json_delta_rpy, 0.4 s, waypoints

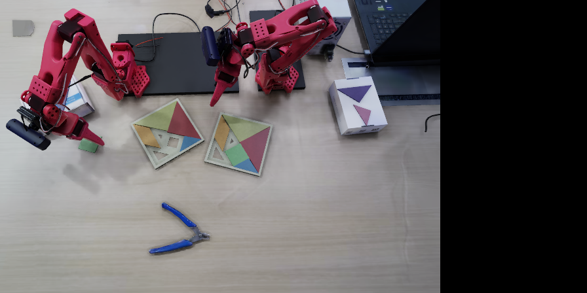R 139 -278 25, 1 -1 -100, -31 -95 1, 56. L 30 34 48, 7 -36 -93, -95 25 -17, 61. Camera 388 24 622, -34 2 -94, 4 100 1

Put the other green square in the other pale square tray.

{"right": {"position": {"x": -2.2, "y": -3.9, "z": -12.0}, "grip": 0.50}, "left": {"position": {"x": 0.0, "y": 0.0, "z": -2.0}, "rotation": {"roll": 0.0, "pitch": 0.0, "yaw": 0.4}}}
